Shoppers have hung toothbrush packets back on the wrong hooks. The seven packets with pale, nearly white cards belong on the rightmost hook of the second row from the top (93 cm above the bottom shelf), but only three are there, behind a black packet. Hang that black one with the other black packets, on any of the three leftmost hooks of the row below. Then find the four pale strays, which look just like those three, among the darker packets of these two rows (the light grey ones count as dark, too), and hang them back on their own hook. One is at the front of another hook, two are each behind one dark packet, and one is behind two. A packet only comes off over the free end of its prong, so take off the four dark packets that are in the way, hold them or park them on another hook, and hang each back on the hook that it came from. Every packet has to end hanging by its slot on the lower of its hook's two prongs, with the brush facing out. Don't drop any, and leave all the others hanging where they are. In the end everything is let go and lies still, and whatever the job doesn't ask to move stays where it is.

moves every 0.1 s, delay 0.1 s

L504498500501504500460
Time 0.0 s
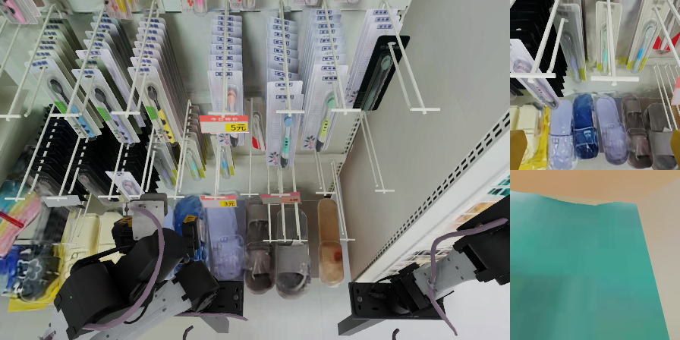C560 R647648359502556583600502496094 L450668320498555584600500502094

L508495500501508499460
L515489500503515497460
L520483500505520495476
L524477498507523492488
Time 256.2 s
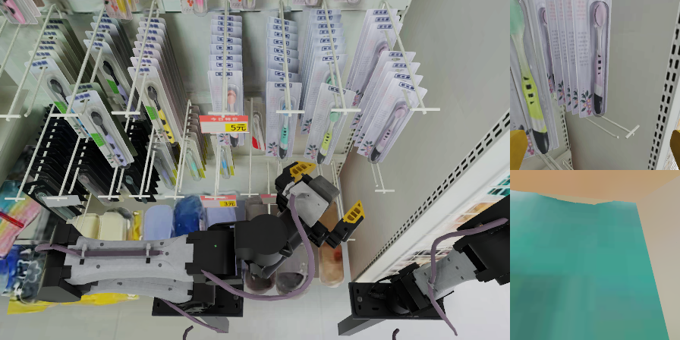C560 R647648359502556583600502496094 L531640324570501571571501430093

hold
hold
hold
hold
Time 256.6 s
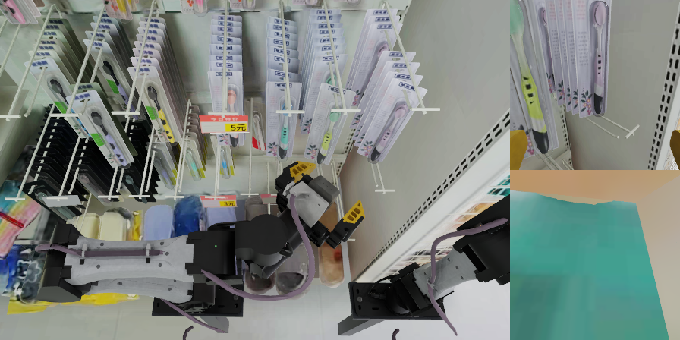C560 R647648359502556583600502496094 L531640324570501571571501430093

done
